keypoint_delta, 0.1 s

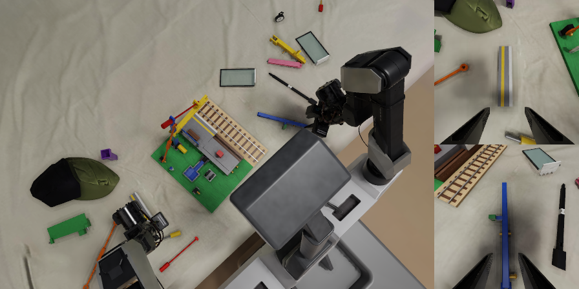R 312 1003 291, -32 94 10, 28 0 96, 33. L -210 998 -48, -11 98 14, 81 0 59, 49. Camera 1060, 0 98 21, 100 0 0

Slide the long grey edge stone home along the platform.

R500500500499500496501500504 L496503497504500502497500497
